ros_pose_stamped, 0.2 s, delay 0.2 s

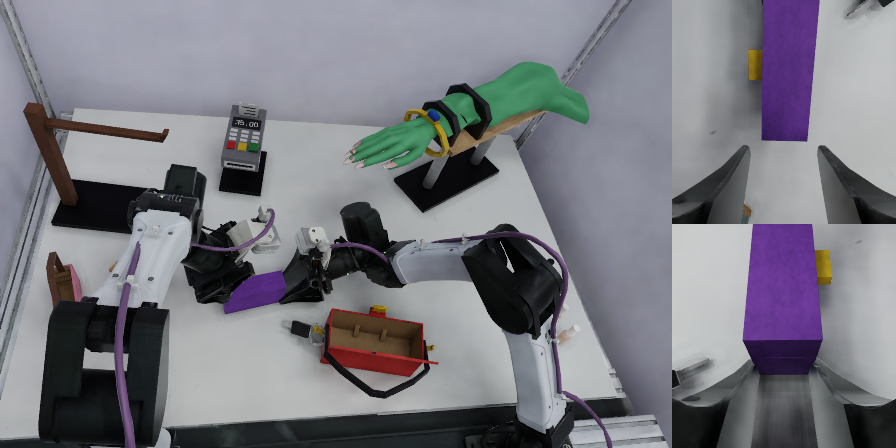R 316 98 23, -20 94 -27, 98 21 -1, 36. L 293 207 92, 13 -55 -82, -96 -26 3, 51. Camera -118 200 859, 56 -21 -80, -11 -98 18
right_pose: {position: {x: 0.3156, y: 0.0980, z: 0.0235}, orientation: {x: -0.504, y: -0.616, z: -0.377, w: 0.473}}
right_gripper: {position: 0.0357}
left_pose: {position: {x: 0.2932, y: 0.2074, z: 0.0924}, orientation: {x: 0.762, y: -0.577, z: 0.227, w: 0.190}}
left_gripper: {position: 0.0510}

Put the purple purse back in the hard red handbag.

right_pose: {position: {x: 0.3155, y: 0.0979, z: 0.0233}, orientation: {x: -0.504, y: -0.616, z: -0.377, w: 0.473}}
right_gripper: {position: 0.0000}
left_pose: {position: {x: 0.2965, y: 0.1966, z: 0.0914}, orientation: {x: 0.739, y: -0.592, z: 0.254, w: 0.198}}
left_gripper: {position: 0.0521}
